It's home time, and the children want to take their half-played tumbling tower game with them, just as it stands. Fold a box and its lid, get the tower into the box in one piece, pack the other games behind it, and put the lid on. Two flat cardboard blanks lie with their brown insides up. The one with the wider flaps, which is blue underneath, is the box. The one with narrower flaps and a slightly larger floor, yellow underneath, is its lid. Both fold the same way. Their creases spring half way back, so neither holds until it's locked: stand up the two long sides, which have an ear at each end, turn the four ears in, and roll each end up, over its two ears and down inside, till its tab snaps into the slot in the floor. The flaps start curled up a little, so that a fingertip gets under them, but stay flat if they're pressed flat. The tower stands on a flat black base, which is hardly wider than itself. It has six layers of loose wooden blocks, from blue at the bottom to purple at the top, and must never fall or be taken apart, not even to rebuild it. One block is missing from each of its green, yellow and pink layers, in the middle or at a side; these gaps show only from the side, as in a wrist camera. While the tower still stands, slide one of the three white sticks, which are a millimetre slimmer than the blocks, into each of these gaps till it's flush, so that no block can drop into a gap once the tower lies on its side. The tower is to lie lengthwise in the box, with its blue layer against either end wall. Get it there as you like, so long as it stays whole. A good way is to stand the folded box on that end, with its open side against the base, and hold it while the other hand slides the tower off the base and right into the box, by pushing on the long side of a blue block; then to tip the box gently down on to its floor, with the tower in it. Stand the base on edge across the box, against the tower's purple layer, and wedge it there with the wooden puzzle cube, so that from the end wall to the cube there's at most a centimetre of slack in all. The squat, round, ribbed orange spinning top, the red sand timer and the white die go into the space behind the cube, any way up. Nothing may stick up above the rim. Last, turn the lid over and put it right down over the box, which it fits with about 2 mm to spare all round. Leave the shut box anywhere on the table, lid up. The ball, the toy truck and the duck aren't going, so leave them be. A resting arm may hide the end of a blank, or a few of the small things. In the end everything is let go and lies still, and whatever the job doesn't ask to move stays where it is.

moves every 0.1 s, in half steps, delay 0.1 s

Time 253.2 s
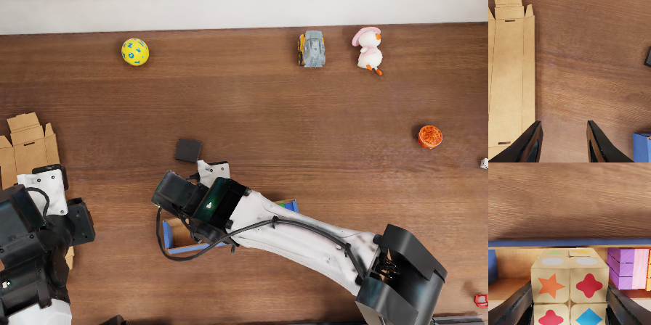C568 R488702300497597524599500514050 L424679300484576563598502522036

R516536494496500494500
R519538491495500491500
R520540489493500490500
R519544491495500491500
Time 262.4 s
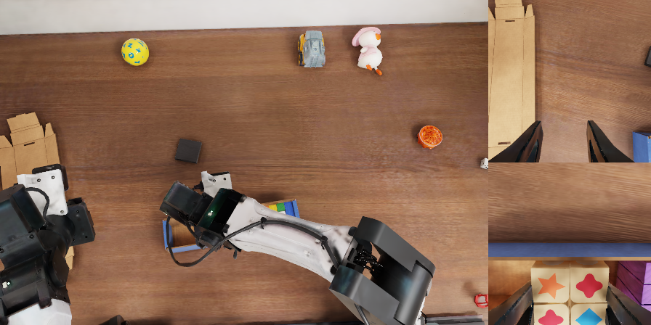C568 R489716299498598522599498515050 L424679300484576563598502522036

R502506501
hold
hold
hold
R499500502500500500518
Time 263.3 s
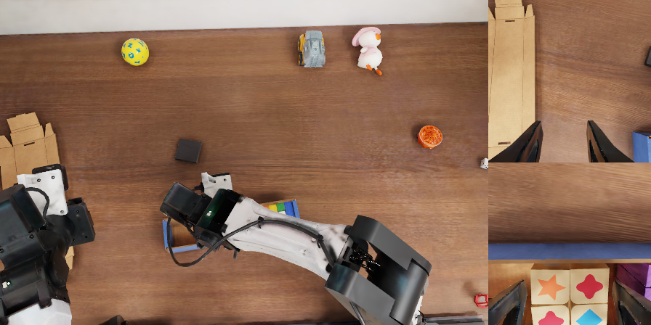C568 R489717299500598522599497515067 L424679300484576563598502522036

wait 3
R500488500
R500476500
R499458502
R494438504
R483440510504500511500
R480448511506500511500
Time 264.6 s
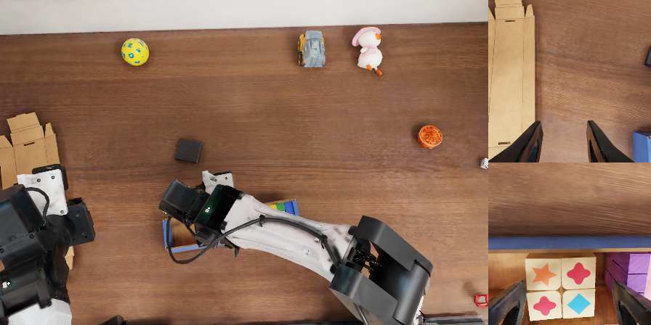C568 R491714298503598520599494515068 L424679300484576563598502522036

R486466507505500509500
R490480502502500505500
R498494499
hold
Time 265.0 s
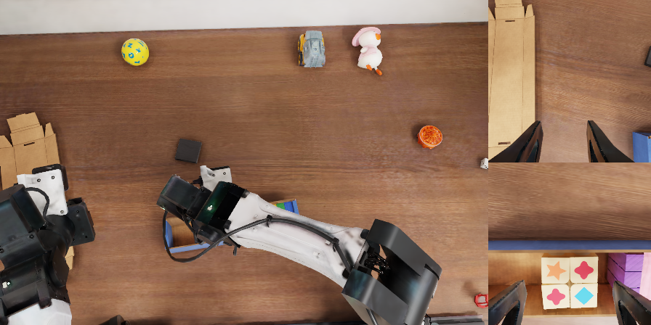C568 R489709300499598522599498515068 L424679300484576563598502522036

hold
hold
R502486501 L506510527504504502540
R504470502 L511520555509510504540
R499462506 L516532557505512502521
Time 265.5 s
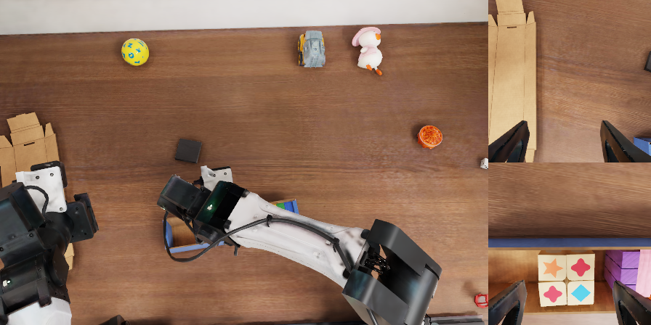C568 R490708299501598521599496515068 L424677305484571568598504520075

R518462523503502508500 L528552550501512498500
R538464539502504510500 L535552555503514497500
R557470545500504509500 L539554559503516497500
R544490524 L529546533498510495500
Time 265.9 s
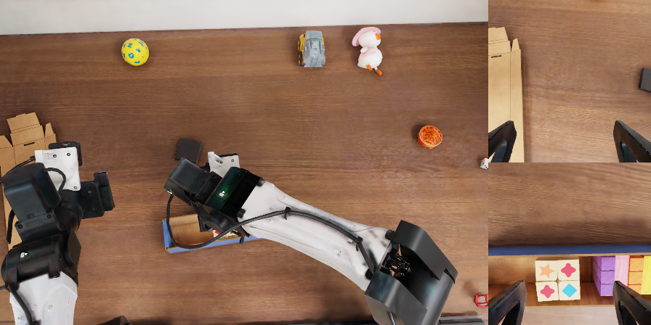C568 R493701305497597524599500512068 L427682315488567573599504512078

R548502515496498500500 L537548530500510496500
R554504515496500500500 L547548538506512496500
R568496524498502504500 L558560546504516495500
R553496519 L545558527498510495500
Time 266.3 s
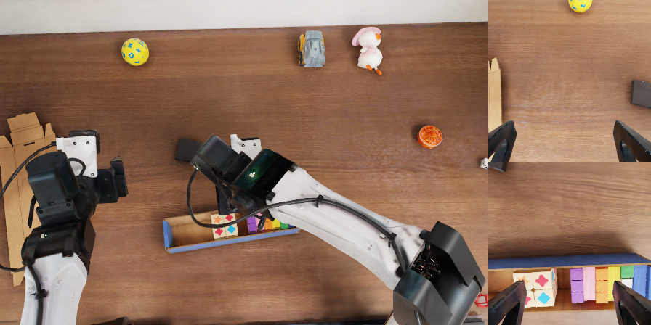C568 R502697310495597525600502509068 L432686324494562578600505505078

R552496512498498504500 L550556520500510496500
R556502512498498504500 L558552522504512495500
R570500516498500504500 L570562525504516495500
R552502510 L552558510500512496500
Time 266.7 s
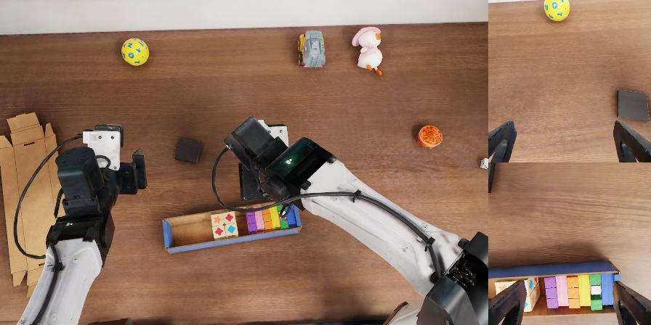C568 R512693315493596528600506506068 L441692331501557582600504496078

R552502506498498504500 L556556503500512496500
R559504504500498504500 L565552501504514495500
R574502506503502503500 L580562503504518495500
R551504503 L558558493497512497500
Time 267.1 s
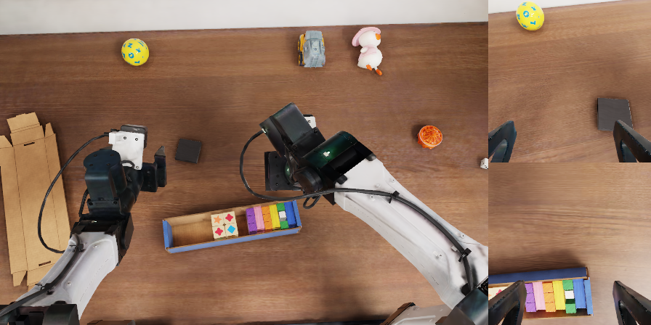C568 R523689319491595531600508503068 L451697335509550586599504488078

R553506499501498503500 L549554484495510496500
R563510497501498503500 L547544484500508496500
R578506497503500503500 L556550483501512494500
R548506495 L539548480495508496500
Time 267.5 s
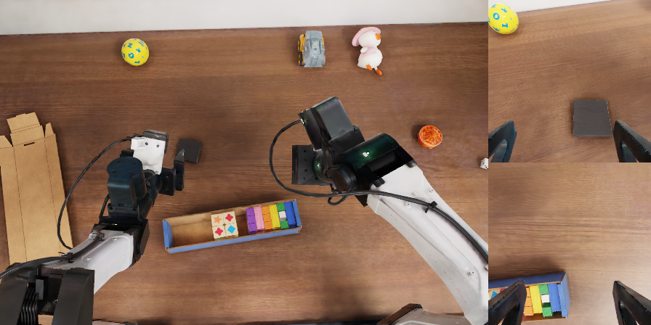C568 R536686321491593537599510499068 L461703336517546587598504480078

R548510491502496501500 L520548480493502497500
R556514488502498501500 L506544485495500498500
R576510488504502500500 L505550485492500499500
R548510491 L505544483490500498500
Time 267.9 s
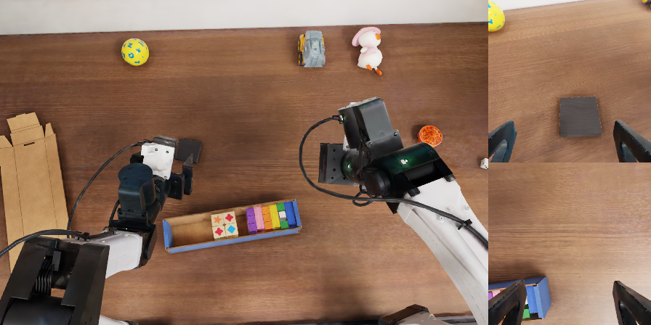C568 R545684321491591541599511497068 L462707336518545587598503478078

R546514485503496499500 L505530485492500499500
R555518480504498500500 L506518487
R571514477507500499500 L506516487
R545512483 L506516487
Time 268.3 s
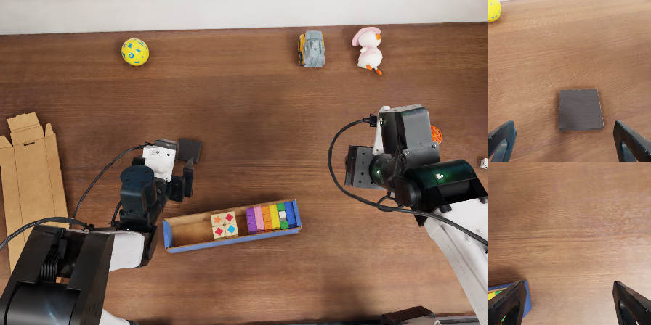C568 R559681320495588548599510493068 L462710335518547587598503478078

R542518479503496497500 L506516487
R551522474506498496500 L505514489
R567520466509502495500 L503508493
R541518477506498496500 L502504496
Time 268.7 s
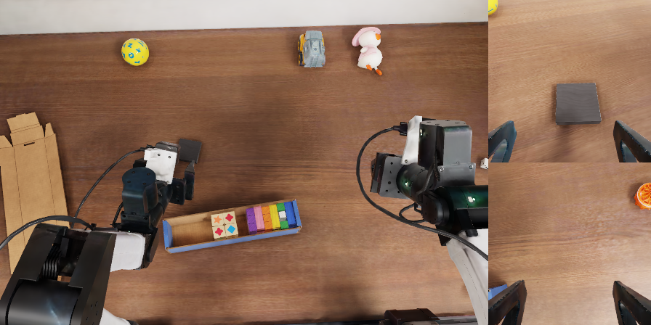C568 R568680317498585553599508490068 L463712334518548586598502478078

R532522477504496495500
R532528477502496496500
R536526474502498496500
R521524483501496498500
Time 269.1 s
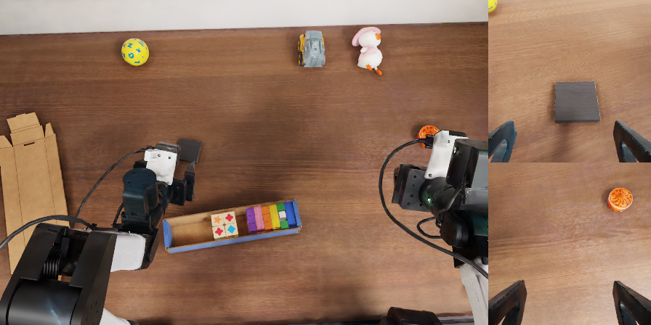C568 R578678313505580559599504486068 L463712334518549586598502478078

R514526484501496498500
R511528485499496497500
R511528485499496497500
R509526489498496499500
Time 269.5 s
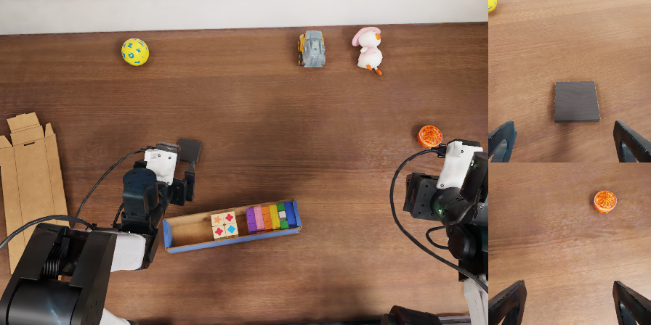C568 R581678310508578562599502486068 L463712334518549586598502478078

R507528490497498501500
R506528492
R506528492497498501500
R504528491
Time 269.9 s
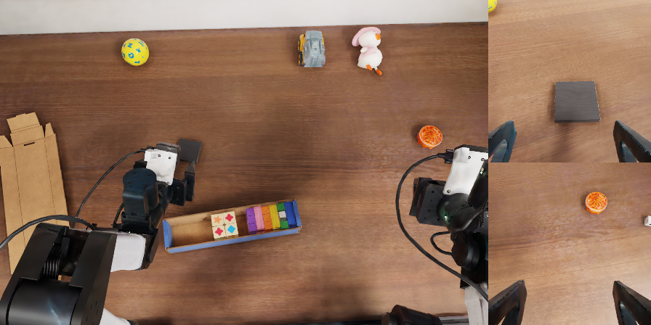C568 R584678309511577563599499484068 L463712334518549586598502478078

R499528493
R495528498496496505500
R492530499496494505500
R491530500496496505500
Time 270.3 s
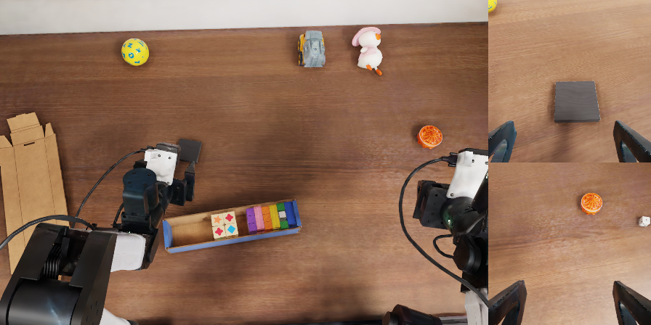C568 R586678308512576564599498484068 L463712334518549586598502478078

R491528500495496506500
R491528500493496506500
R494522499496496505500
R496514500
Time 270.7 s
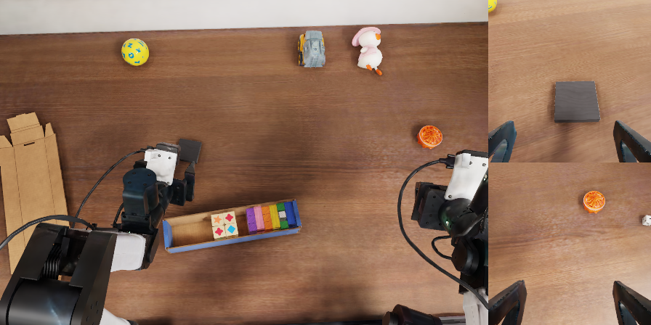C568 R585679308510576564599499485068 L463712334518549585598502478078

R497508501
hold
hold
hold
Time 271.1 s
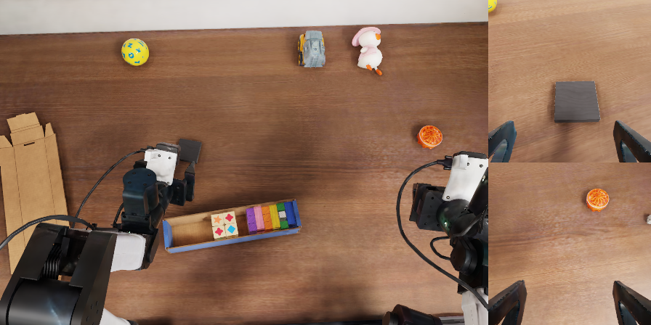C568 R585680308509576564599500486068 L463712334518549585598502478078

L509510510
L518520523501498498500
L514518522
L511510529503494497500
L508500536506494496500
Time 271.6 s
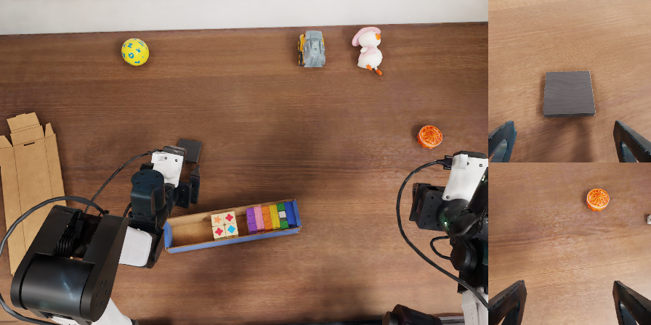C568 R585681308509577564599500486068 L465717334518551584597502478078

L511506535505494498500
L508504532505494498500
L508498527505496498500
L504498526503496497500
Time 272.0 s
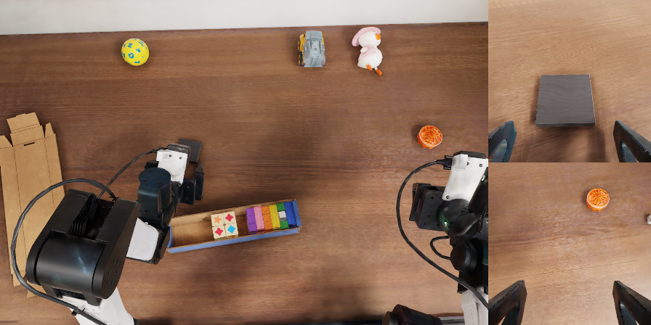C568 R585681308509577564599500486068 L467720336517550585598502479078

L504498526505496498500
L505500524506496496500
L505502522505496498500
L504498521
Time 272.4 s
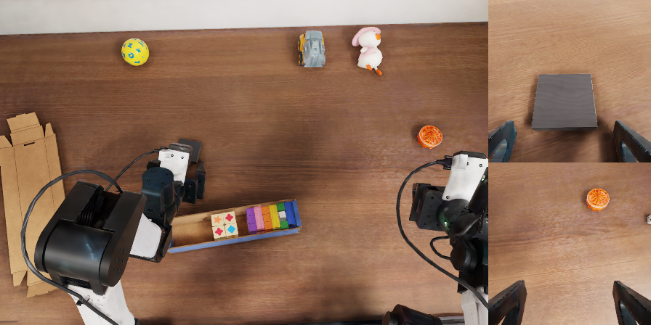C568 R585681308509577564599500486068 L467722338516550585598502480078

L503494519
L502494516
L502494514
L502494514
L501494513
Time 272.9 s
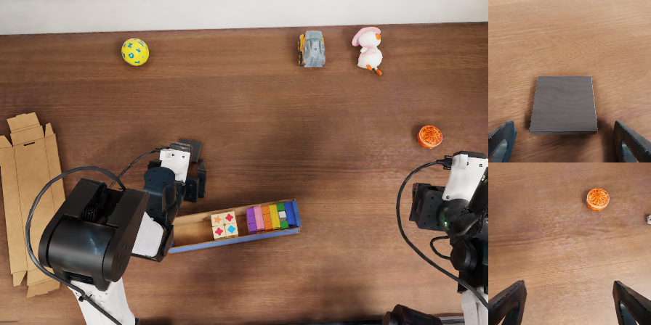C568 R585681308509577564599500486068 L467722338516549586598502481078

L501494512
L500494509
L500496504
hold
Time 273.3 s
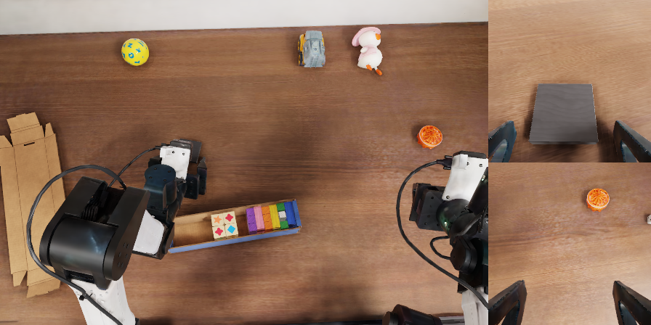C568 R585681308509577564599500486068 L468721340516548586598501481078

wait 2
L500500500498502499495
L500500500500502500495
L499498502501500498490
L498496504503500499490
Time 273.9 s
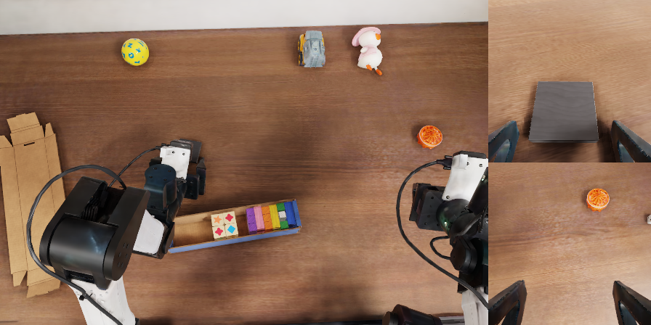C568 R585681308509577564599500486068 L467722340516549586598501481072

L499496502501500498490
L499496502500500500490
L499498502502500501490
L501498503502500501490
